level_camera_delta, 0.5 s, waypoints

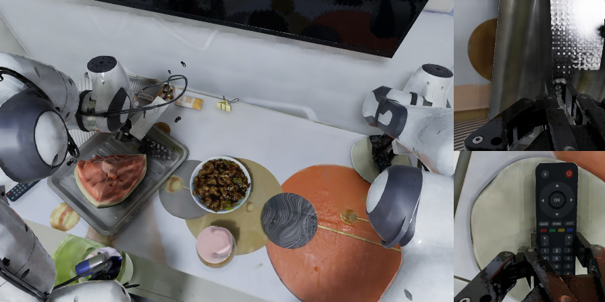R 492 922 456, 0 98 -18, -100 -1 -7, 42. L -292 925 534, 0 100 -1, -47 -1 -88, 16. Camera 951, 0 89 46, 100 0 0

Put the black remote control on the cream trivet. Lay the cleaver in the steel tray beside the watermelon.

R501510502500501499522 L500511501500501501525
